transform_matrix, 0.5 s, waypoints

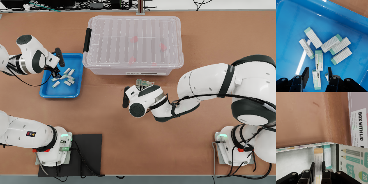R 273 6 42, 53 -7 -85, 84 -13 53, 18. L 407 554 65, -1 -1 -100, -92 -39 1, 42. Camera -82 21 1040, 35 1 -94, 0 -100 -1
right matrix: 0.146 0.838 0.526 0.273 0.989 -0.127 -0.073 0.006 0.005 0.531 -0.847 0.042; gripper: 0.018
left matrix: 0.390 -0.921 -0.010 0.407 -0.921 -0.390 -0.006 0.554 0.002 0.012 -1.000 0.065; gripper: 0.042

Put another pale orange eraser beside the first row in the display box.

right matrix: 0.145 0.838 0.525 0.276 0.989 -0.126 -0.072 0.011 0.006 0.530 -0.848 0.038; gripper: 0.000
left matrix: 0.390 -0.921 -0.012 0.407 -0.921 -0.390 -0.006 0.554 0.001 0.013 -1.000 0.064
